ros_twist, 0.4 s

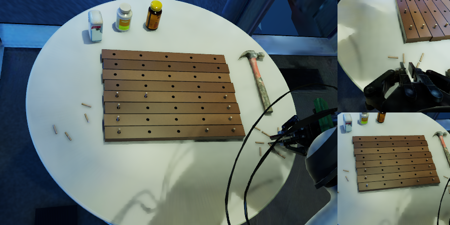R 483 -359 30, 5 71 -70, 100 -6 0, 18. Camera 105 192 850, 48 -22 -85, -6 -98 21

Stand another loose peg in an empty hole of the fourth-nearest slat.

twist: {linear: {x: 0.006, y: 0.039, z: -0.011}, angular: {x: 0.00, y: 0.00, z: 0.00}}
gripper: {position: 0.018}
